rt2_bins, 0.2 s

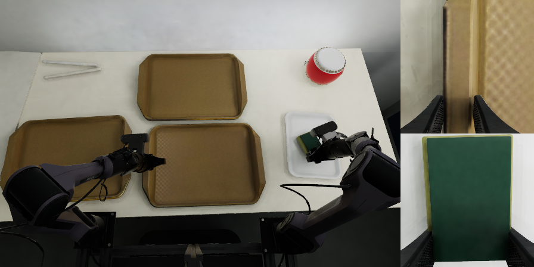R 282 -456 37, 20 10 -97, 41 -91 -1, 56. L 221 165 38, 26 -8 -96, 7 -99 10, 27. Camera -12 -13 942, 36 -1 -93, 3 -100 2

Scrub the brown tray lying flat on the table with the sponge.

0 129 128 126 128 128 128 196 128 128 128 128 128 128 255
